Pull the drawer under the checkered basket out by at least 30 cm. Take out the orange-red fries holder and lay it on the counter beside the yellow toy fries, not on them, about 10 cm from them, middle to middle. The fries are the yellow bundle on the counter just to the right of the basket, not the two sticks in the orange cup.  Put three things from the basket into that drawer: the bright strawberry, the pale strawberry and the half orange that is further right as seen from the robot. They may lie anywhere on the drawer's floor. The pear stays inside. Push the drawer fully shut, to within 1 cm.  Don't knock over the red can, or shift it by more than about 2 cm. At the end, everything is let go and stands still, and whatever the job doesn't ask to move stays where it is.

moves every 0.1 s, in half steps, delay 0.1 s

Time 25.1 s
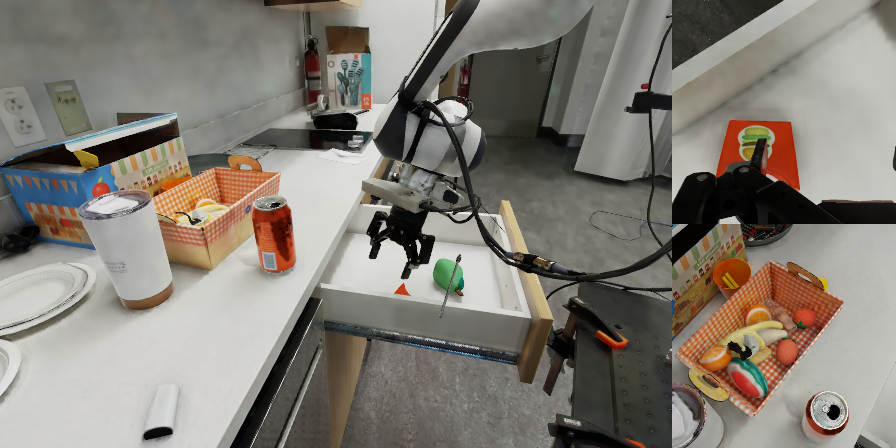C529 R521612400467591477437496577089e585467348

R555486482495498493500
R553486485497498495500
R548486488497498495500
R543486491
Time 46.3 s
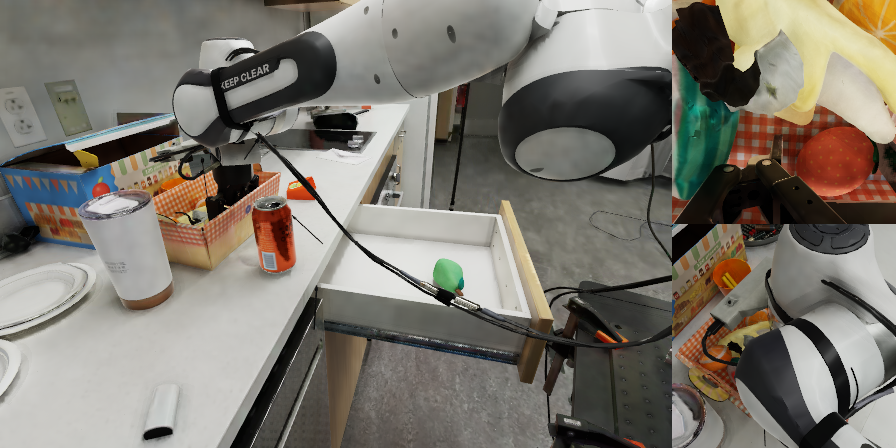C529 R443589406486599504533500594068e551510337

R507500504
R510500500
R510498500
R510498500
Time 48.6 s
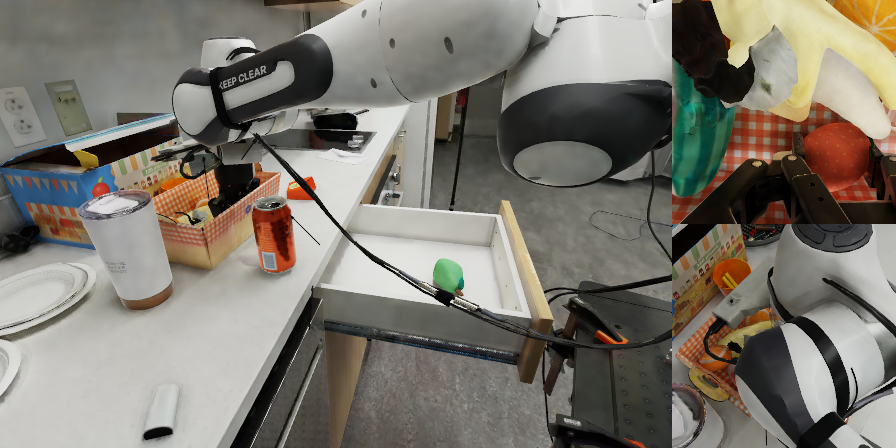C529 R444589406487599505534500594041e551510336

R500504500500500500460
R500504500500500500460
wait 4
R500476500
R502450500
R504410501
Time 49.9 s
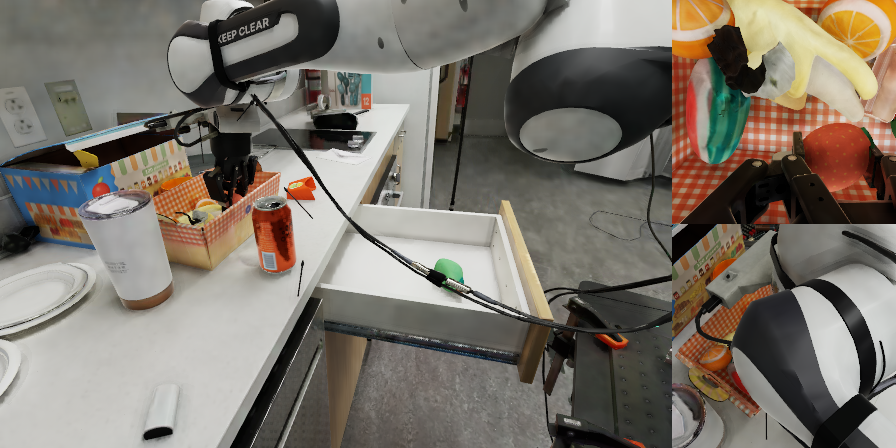C529 R443573407484599503534503594041e553503336

R572404516493496513490
R590436510496496509490
R597468499501496506490e541400427
R602486492503496505490e544406424
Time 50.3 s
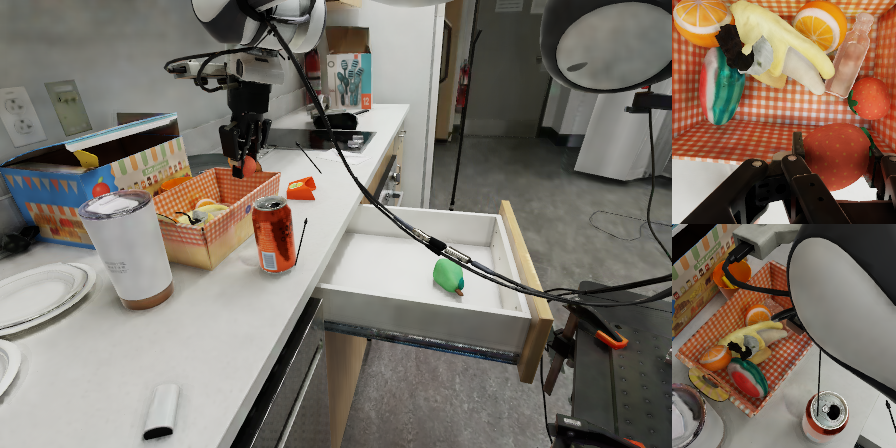C529 R452558411478597500531508595041e558490333

R605498489505496503490
R582498490
R582502492505498503490
R585504496508498502490
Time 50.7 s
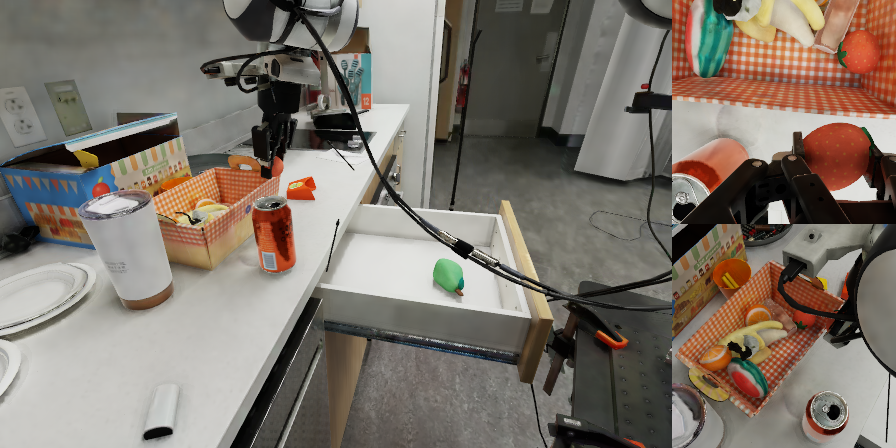C529 R465560410478598500529507595041e563480324

R594506501510496502490
R577498503508496502490
R578504501508496502490
R578508501510496502490
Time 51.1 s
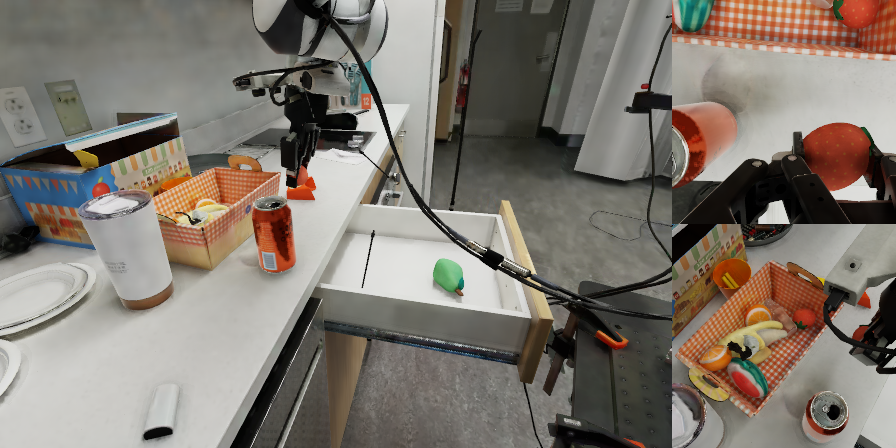C529 R476564409479598501528505596041e567473319

R585514503512496501490
R567506503510496502490
R566510500510496502490
R565514502510496502490
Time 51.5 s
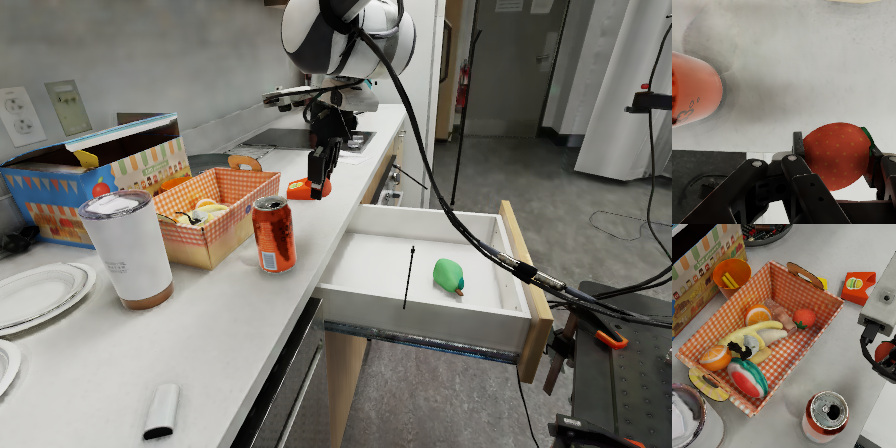C529 R487570407480598503526503597041e571469316

R571522504510496502490
R556510506510496502490e540466503
R552516507509496504490e536470506
R547522509511496505490
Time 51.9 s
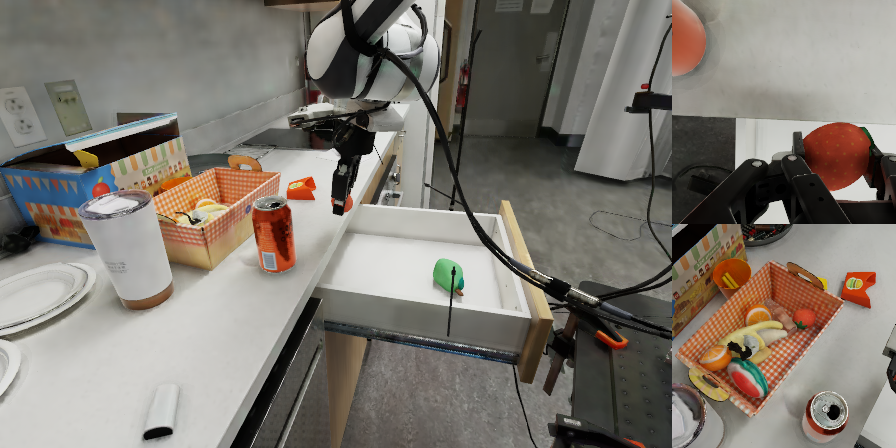C529 R498578406481598504524500597041e574466315

R548532507511494505490
R533520507509496506490
R523528509509496506490
R516536512508496508490
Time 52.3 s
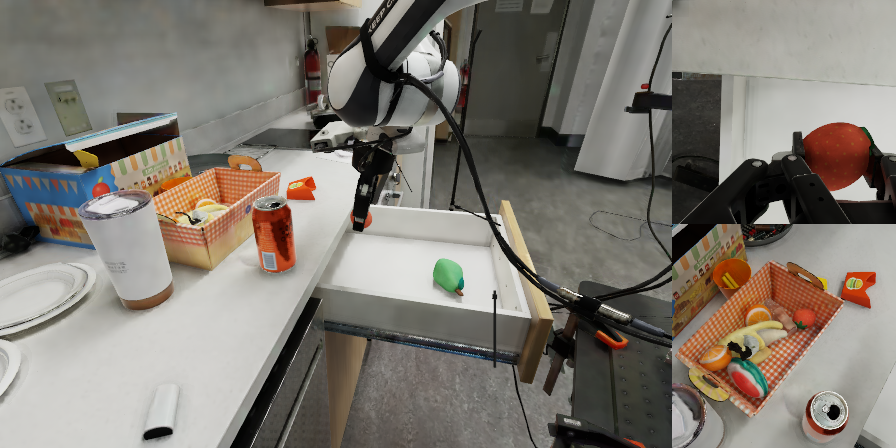C529 R507586404483598507521497598041e576465315

R517548516510496508490
R511536523508498508490
R506544530511498507490
R496552536511498505490
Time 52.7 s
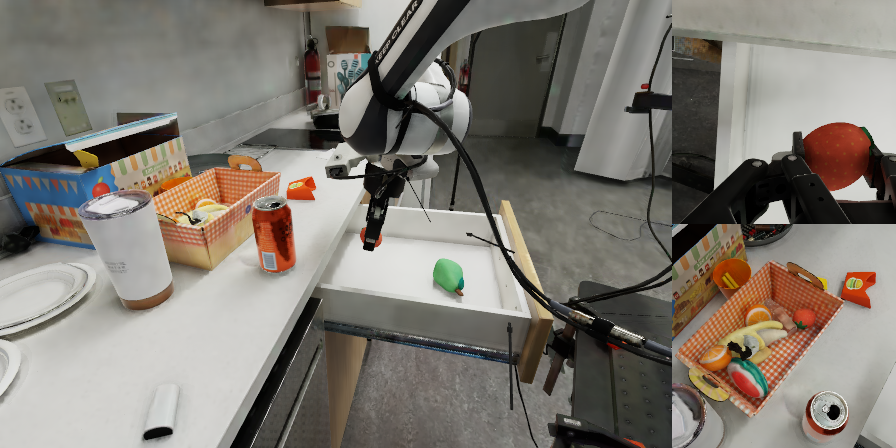C529 R511596401482598507519496598041e575466316

R491568539514498503490
R491554541514498501490
R488562544514498501490e457546527
R482566545514498501490e454552533
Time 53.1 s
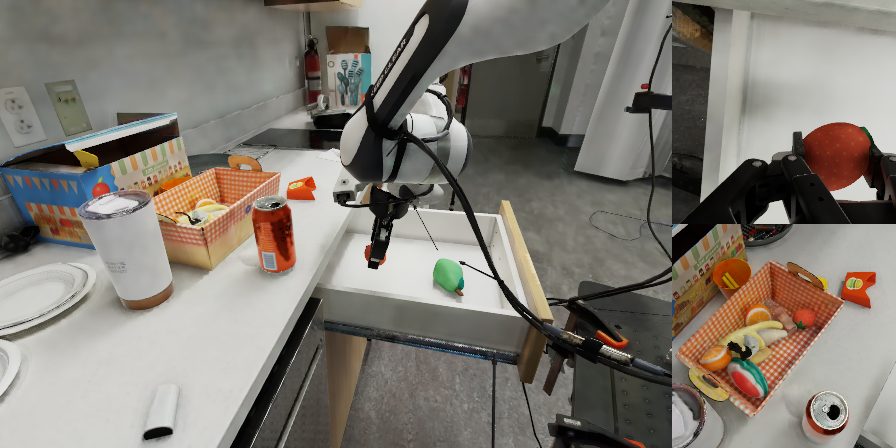C529 R513606400482598509516494598041e571470318

R477570546514498503490
R475556550511500505490
R475552550509500504490
R473544549509500504490
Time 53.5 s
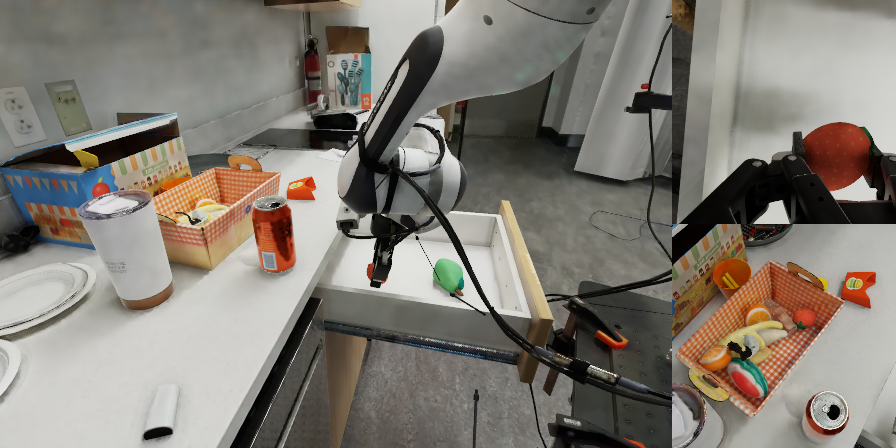C529 R514617399483598511514492599041e566475321

R473538549509502504490
R473532549509502506490
R473526547509502506490
R473522547509502506490
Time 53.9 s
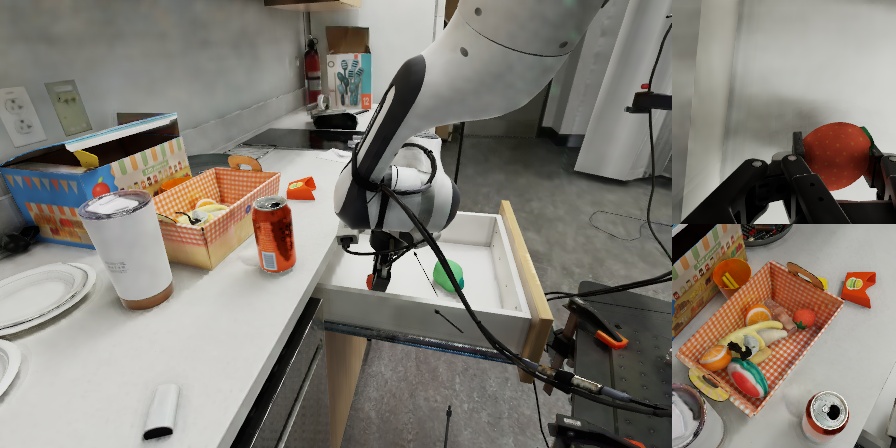C529 R514624400483598511514491599041e562480323

R475516546507502506490
R475514546507502504490
R475514546507502504490
R476514544507502504490
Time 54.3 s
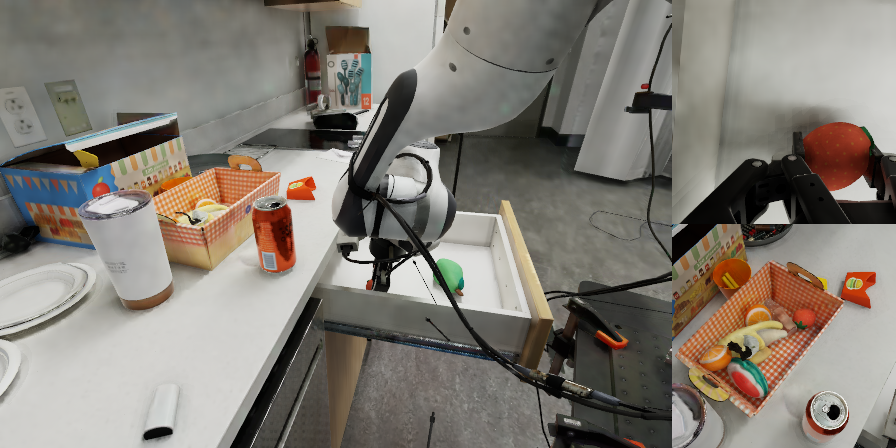C529 R514628400483598511514491599041e561482324

R476510544507502506490
R478504544509504506490
R478498544509504506490
R478496544507502506490
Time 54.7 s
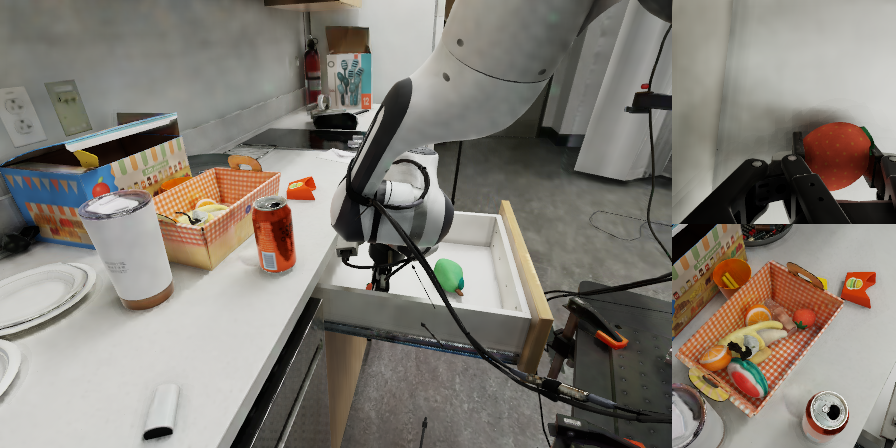C529 R514630400483598511514491599041e560484324

R476494542507502506490
R476494542507502506490
R481496537505502503490
R488500526
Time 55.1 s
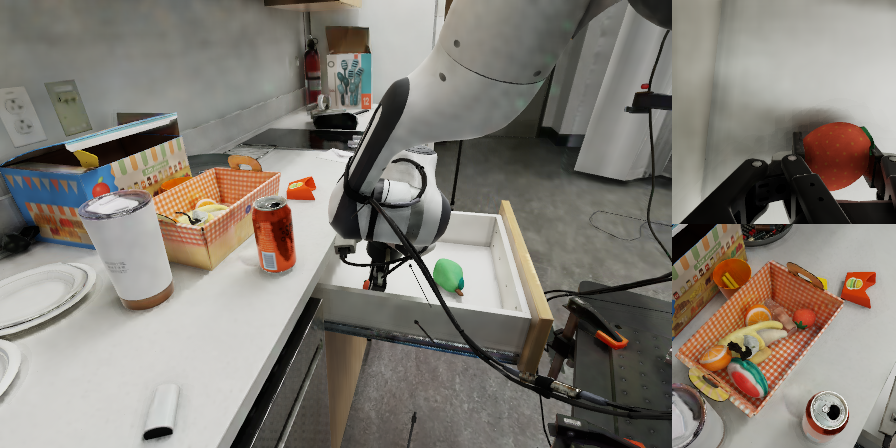C529 R512629403482597513514489598041e559485325

R493502513
R498502502
hold
R501498494
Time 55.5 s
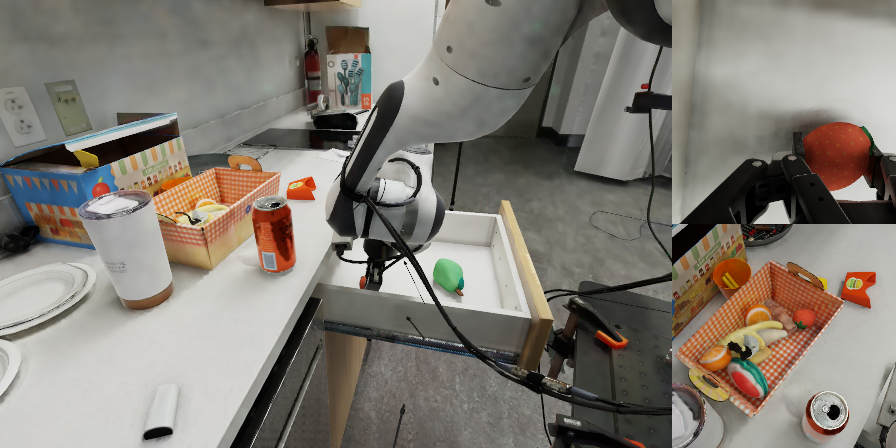C529 R510629406481597515515488598041e559486327

R503496497
R503496497
R503496497
R503496497
R503496497
R503496497
R503496497
R504496499
R504496499
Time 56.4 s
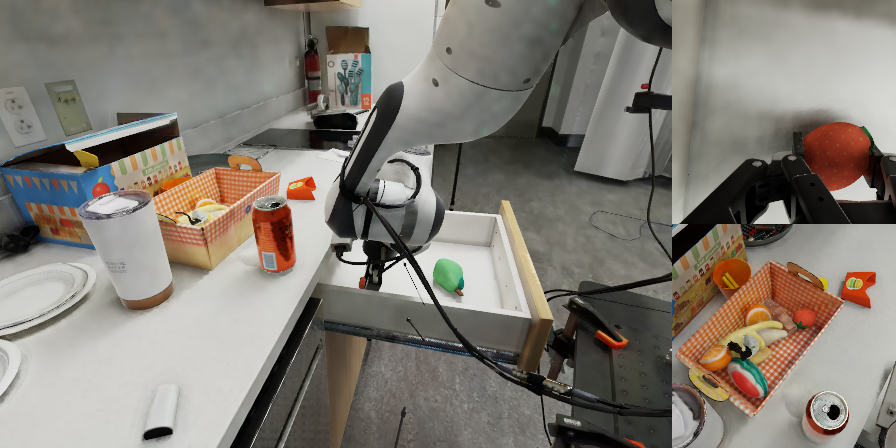C529 R510630406481597515514488598041e559486326

R504498499
R504498499
R504498499500502500527
R504498499500502500527
R502496498500502500527
R500496498500500500520
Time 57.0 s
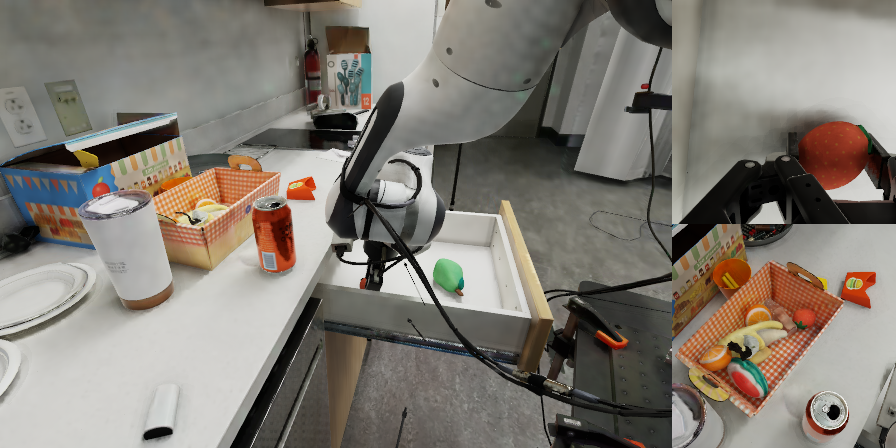C529 R511630406481597515515488598053e559486326

R498496498500500500511
hold
hold
hold
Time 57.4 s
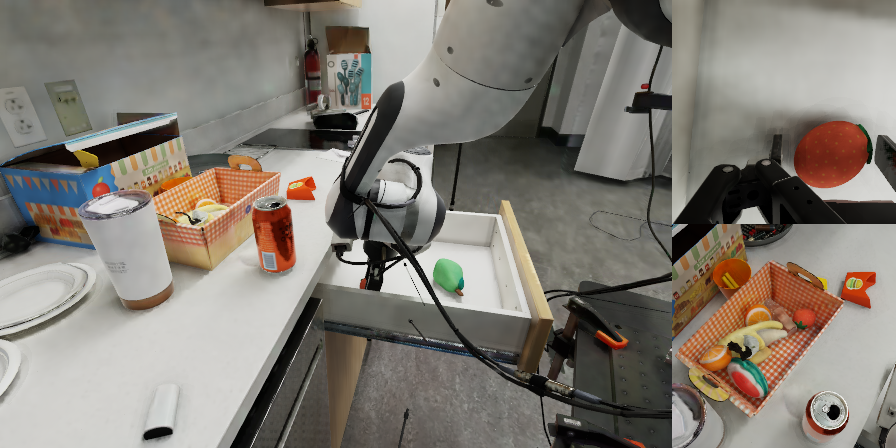C529 R511629406481597515515488598068e559486326

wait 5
R500454500
R500408500
R497364497504500499500
R495342487506498499500
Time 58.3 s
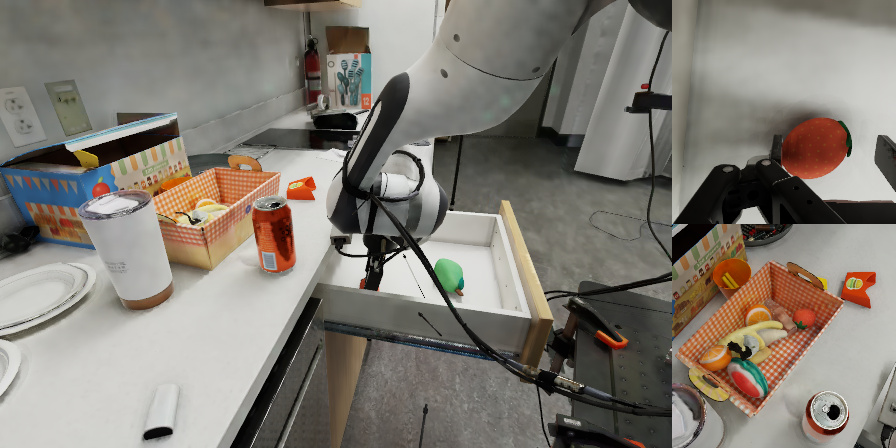C529 R511623408483597518515485598068e561483323

R492336480507498497500
R493342476507498495500
R478350481509500496494
R464356488510500494494
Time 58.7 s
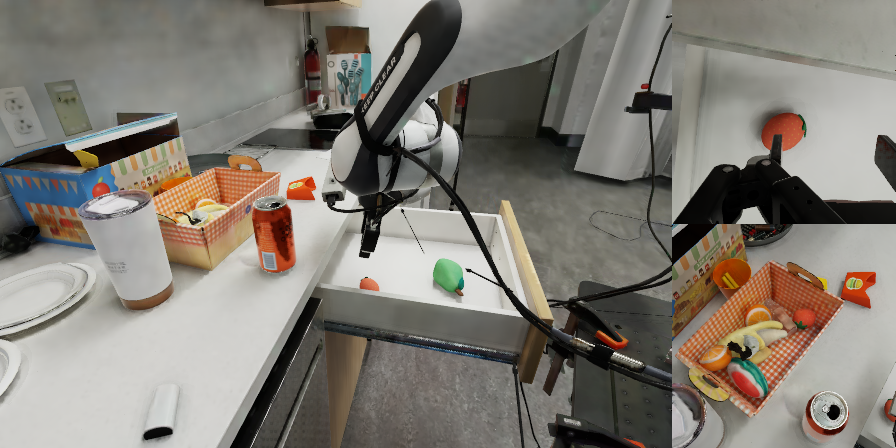C529 R509598409485596524513477596067e569471314

R439364497512500494495
R423368505512498494500e514494458
R398374516514498493500e491512469
R382376523516498493500
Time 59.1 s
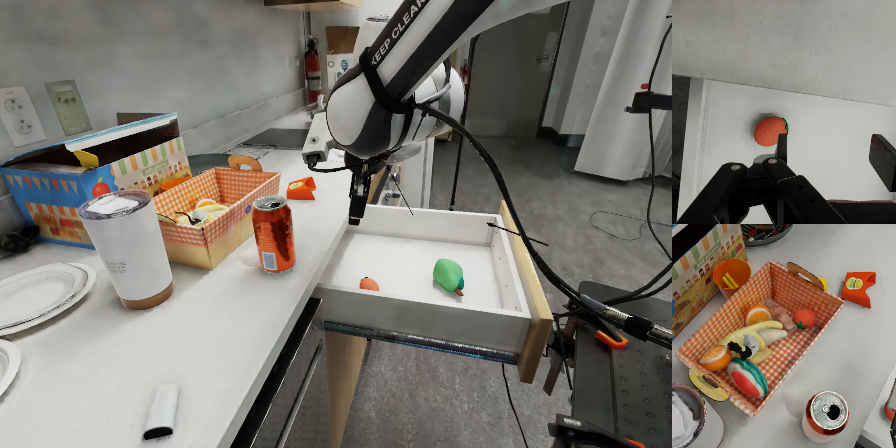C529 R502579407487595530513472595062e575466306

R368386530518498492500
R359398536521498490500
R361426536521498488500
R368452538519498488500
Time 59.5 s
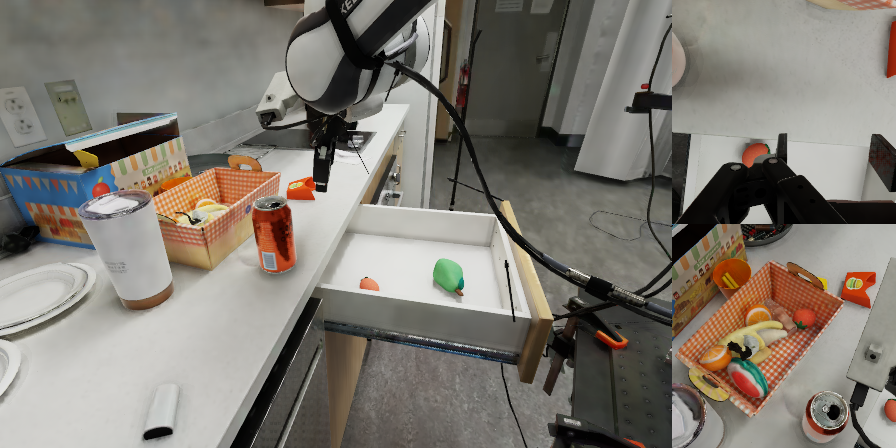C529 R487561410488593535512466593062e573469305

R377472538519498488500
R401490529515498489500
R400500527512498490500
R392504523510496490500
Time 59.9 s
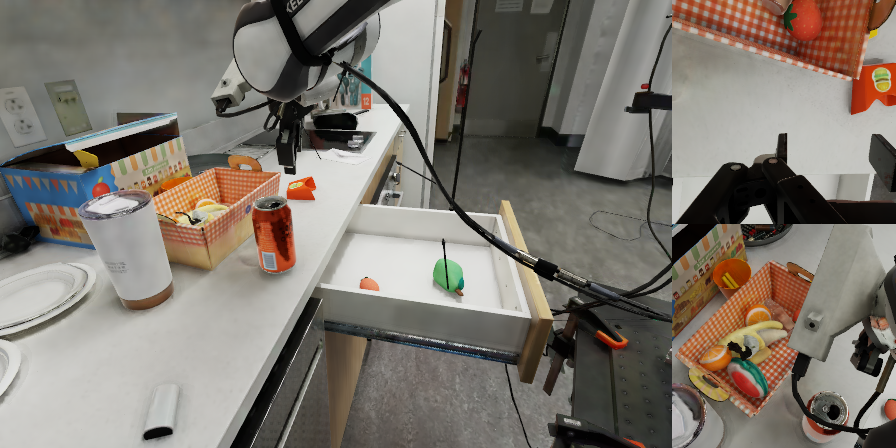C529 R473555414491590542511459590062e565477306

R384506523510496490500
R398508518508496492500
R404516515508496492500
R413520511506496493500
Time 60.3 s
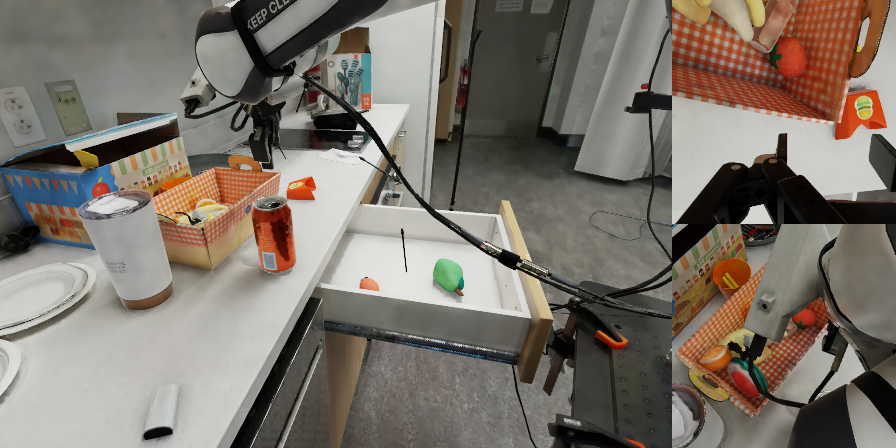C529 R463553417493588546511454588062e559485310

R418522508506496493500
R427524506504494493500
R434526502504494493500
R441528499501494494500
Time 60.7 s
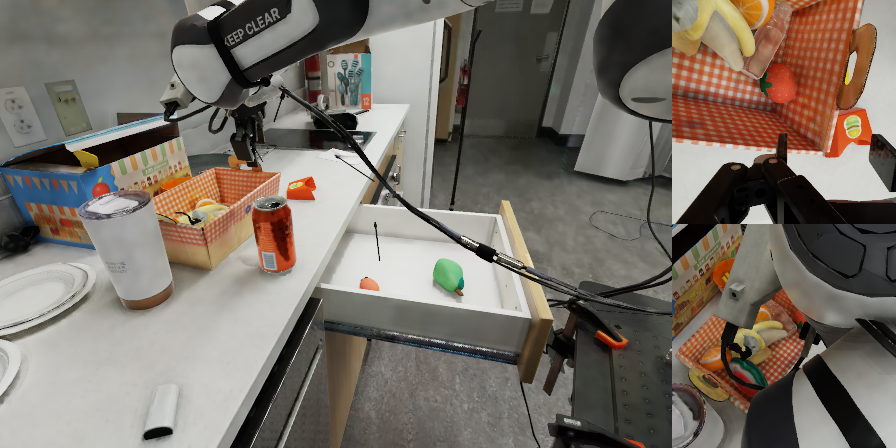C529 R456552420494587549510452587062e555491315

R448528496501496494500
R450528495501496494500
R452530493501494494500
R453532491499494496500
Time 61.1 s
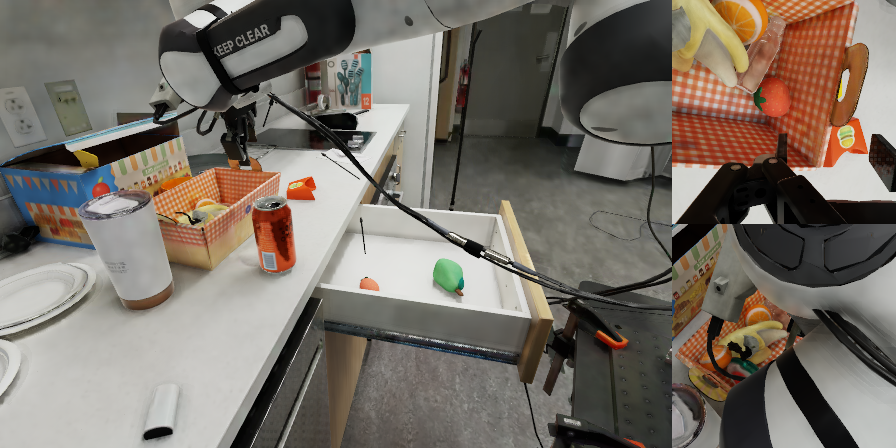C529 R451552421495586551510449586062e553496319

R459534489499494496500e481556531
R466534488497494495500e484550525
R469534485497494495500
R471534483497494495500
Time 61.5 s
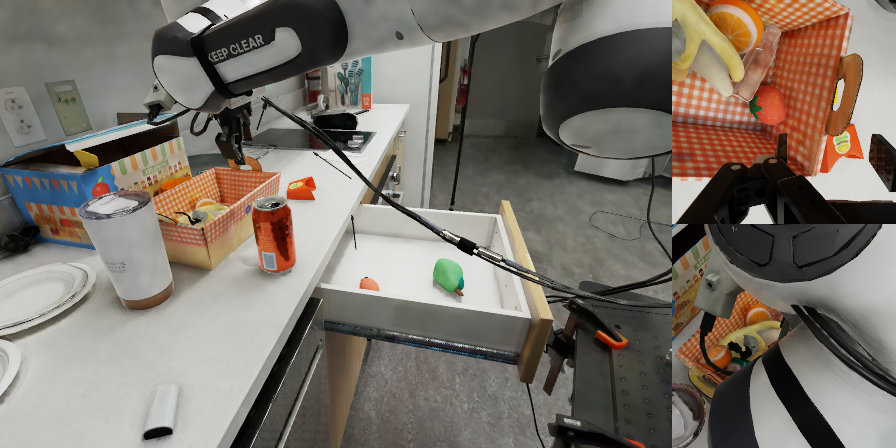C529 R449551422496585552510448585062e552499321

R471534481497494497500
R473536482495494497500
R474530486497494497500
R478516489498492498500
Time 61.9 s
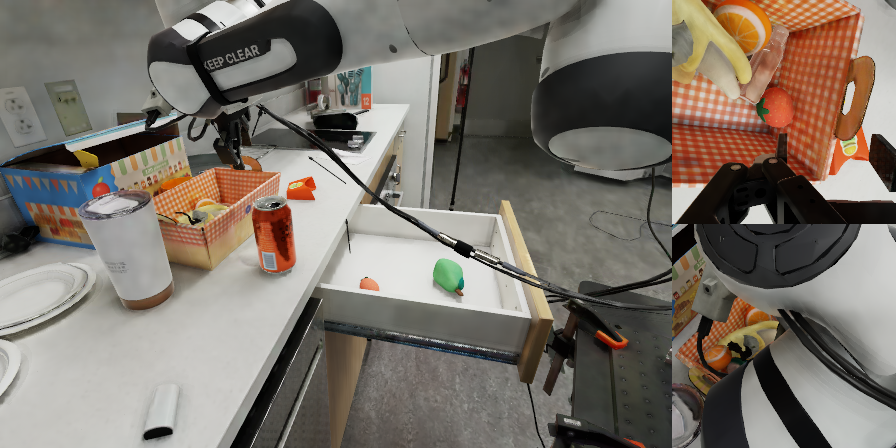C529 R448555421497586551510450586062e551501322

R481502492500492498500
R487490493500494500500
R493486494
R498488498
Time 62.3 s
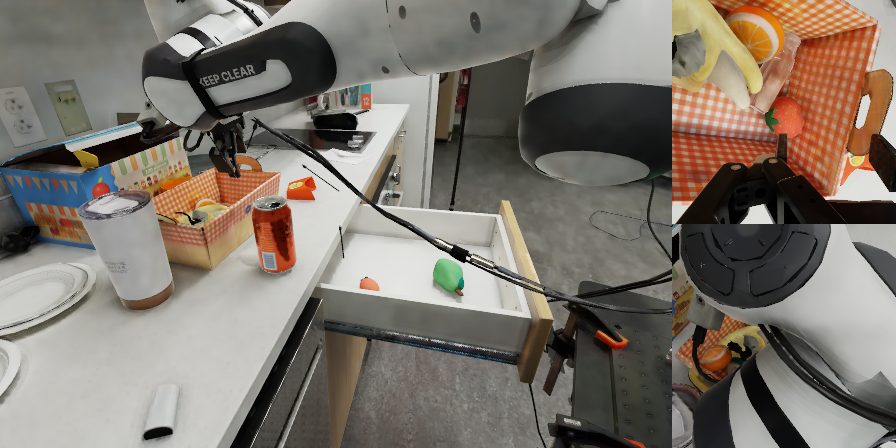C529 R445557421496586551507449586062e550504323

R502494498
R504500499
R505500497
R505500497
R505500497
R505500497
R505500497
R503500497
R503500497
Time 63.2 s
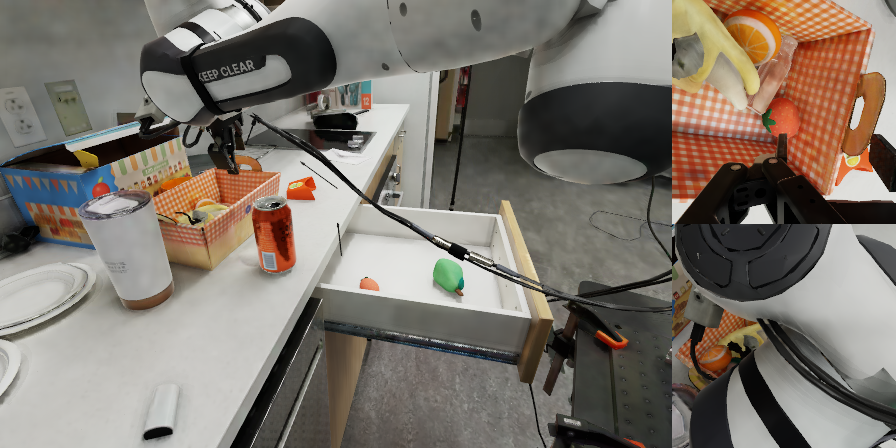C529 R445556421496586551507449586062e550504324

R501502494
R501502494
R499504494
R499502494
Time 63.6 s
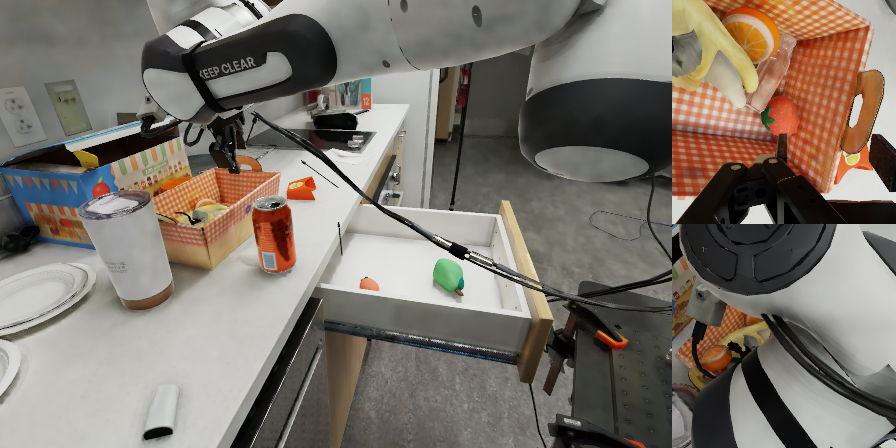C529 R446555421496586551507450586062e550503324

R499502496
hold
hold
hold
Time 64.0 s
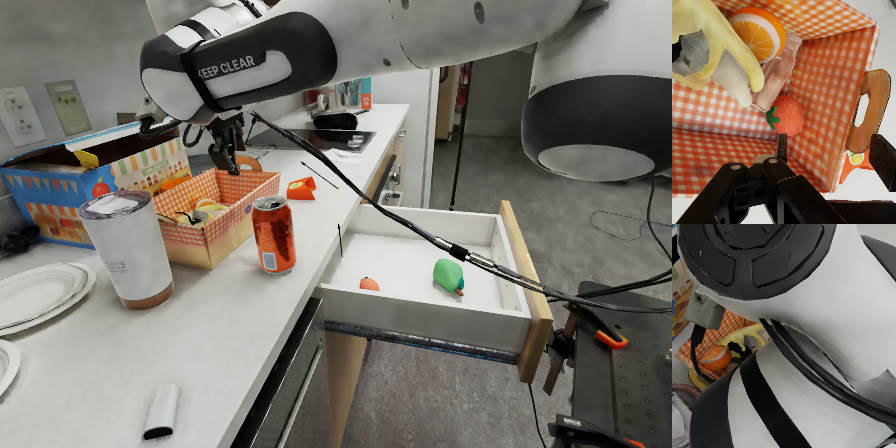C529 R446556420496586550507450586062e550503323

R499498504
R497498503
R497498503
R495526503511500488500
R495554503518500475500
R496578507523502468500
R493596513525502469500
R494604525521504478500
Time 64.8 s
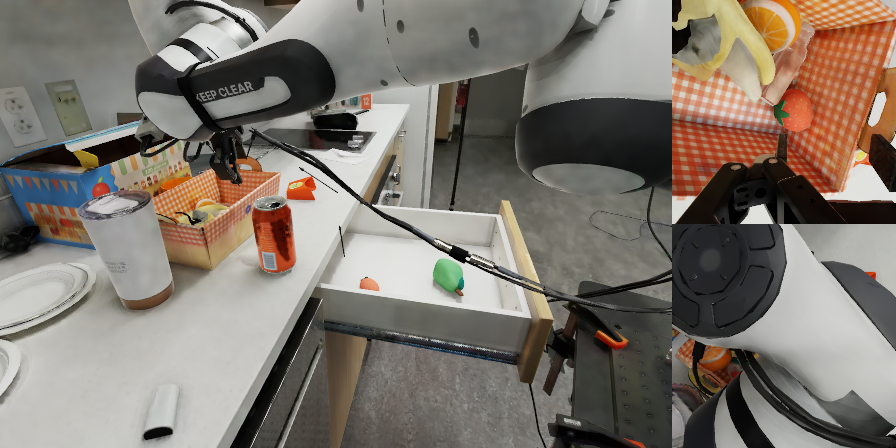C529 R446561418503585553501447585062e549507324

R497598532517504487500
R501578531512504492500
R500560527509504496500
R496546520508504500500
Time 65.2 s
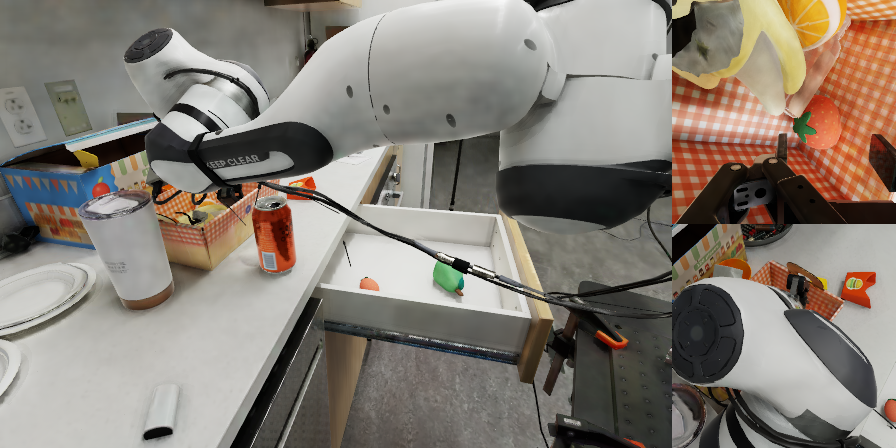C529 R447575421510582557497443582062e548517328

R492542517508502502500
R491540514508502502500
R493540513508502502500
R495538513506504501500
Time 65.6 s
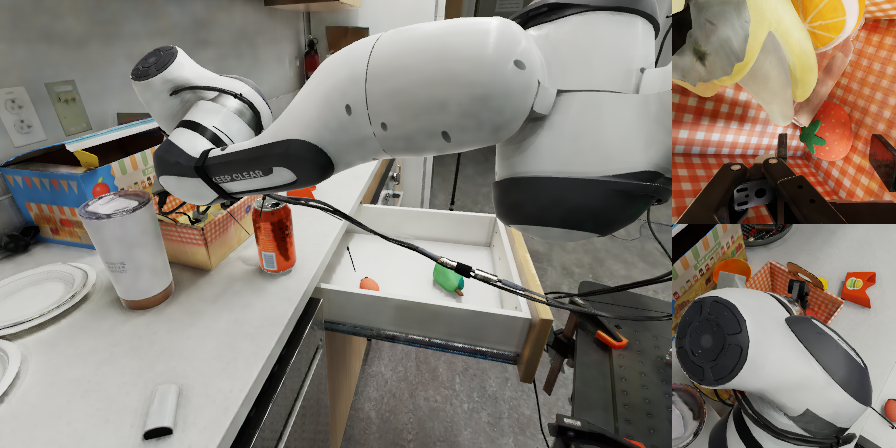C529 R447579422510581558496443582062e548519329

R497536514506504501500e499540514
R497534514506504501500e499540514
R495534513506502501500
R494530509508500500500
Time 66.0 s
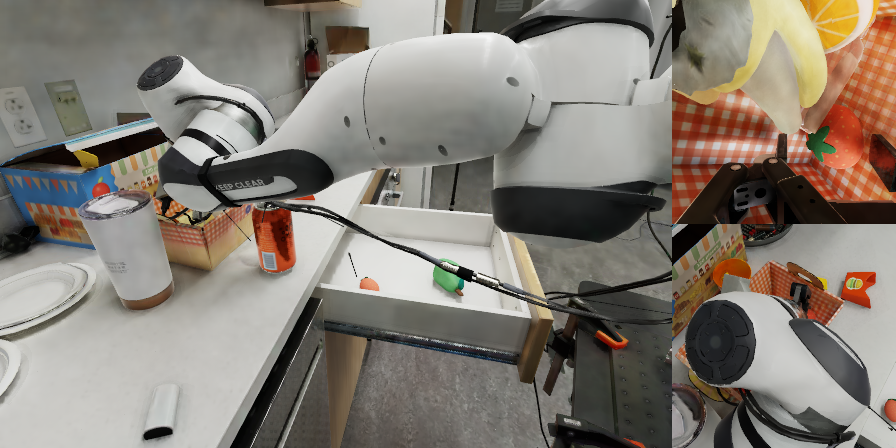C529 R448582423510582557498443582062e548521329

R492524506509500498500
R493518505509500498500
R493514505507500497500
R491514502506500499500
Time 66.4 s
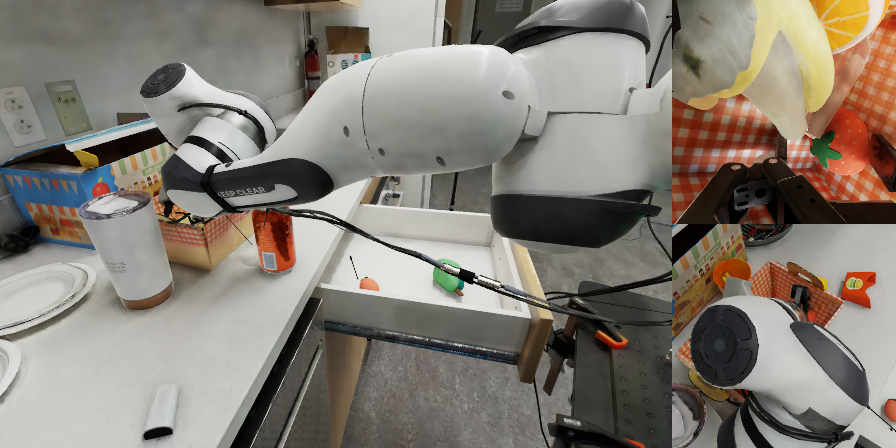C529 R448584424510581557498442582062e548522329

R493514503506500499500
R493514503506500499500
R496512501
R496508499
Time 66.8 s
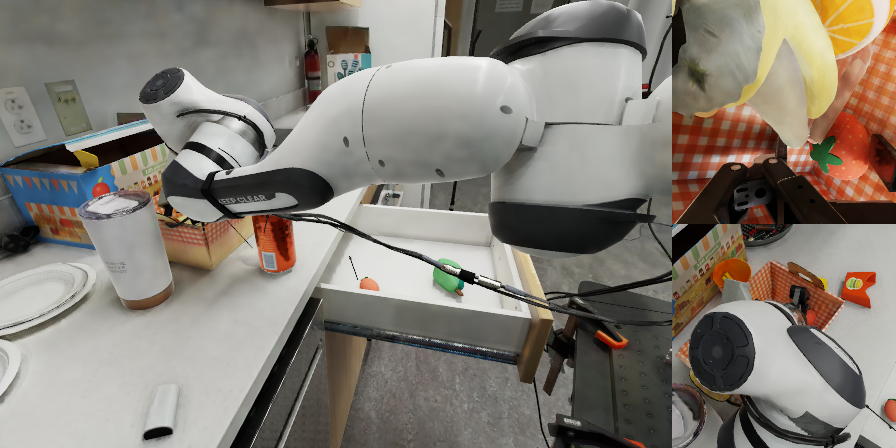C529 R447584424510580559497440580062e547524329

R498510498
R501510496
R501510496
R501510496
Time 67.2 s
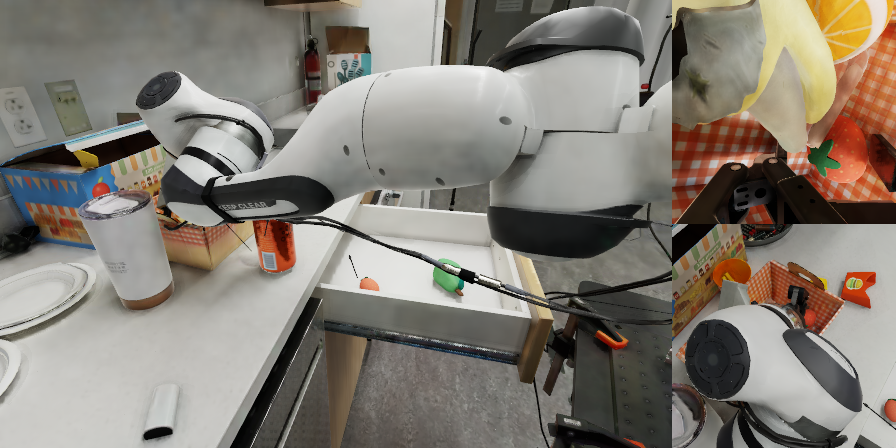C529 R447584425510579561498439579062e547525329

R501510496
R501510496
R501510496
R501510496
R501510496
R501510496496500499460
R501510496496500499460
R502510498496500499460
